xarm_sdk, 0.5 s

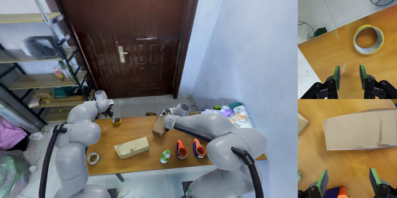R 479 -199 160, 15 23 -96, 83 -56 0, 83. L 657 368 138, 3 4 -100, -33 -94 -5, 42. Camera -97 5 1118, 70 -5 -71, -8 -100 -1
right.set_servo_cartesian([478.5, -199.4, 160.3, 179.9, -15.9, 55.9])
right.set_gripper_position(802)
left.set_servo_cartesian([657.0, 368.4, 138.3, -177.3, -0.8, -19.4])
left.set_gripper_position(409)

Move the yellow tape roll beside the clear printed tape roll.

right.set_servo_cartesian([495.2, -200.6, 125.8, 180.1, -16.3, 55.3])
right.set_gripper_position(805)
left.set_servo_cartesian([684.9, 348.9, 99.2, -179.8, -0.1, -19.9])
left.set_gripper_position(403)
